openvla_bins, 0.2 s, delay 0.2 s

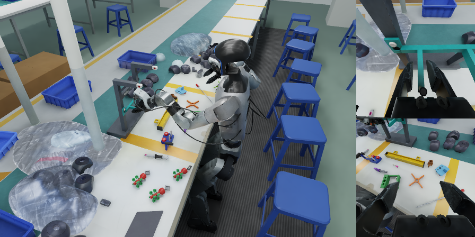R 163 -230 1426, -80 53 30, -8 -58 81, 82. L -223 -46 1255, -80 27 53, 31 -58 76, 24. Camera 893, 0 -78 -63

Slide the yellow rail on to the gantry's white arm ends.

128 128 128 128 128 128 255 128 128 128 128 128 128 74
